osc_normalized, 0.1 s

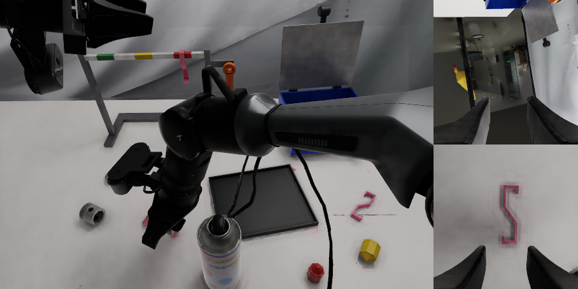R 290 86 63, 10 25 -96, 93 -37 0, 35. L 379 95 360, 35 -88 -30, 93 33 14, 33. Camera 16 -12 480, 73 4 -68, 1 -100 -5

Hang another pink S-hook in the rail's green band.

[0.000, 0.000, 0.000, 0.000, 0.000, 0.000, 0.29, 0.000, 0.000, 0.000, 0.000, 0.000, 0.000, 0.32]
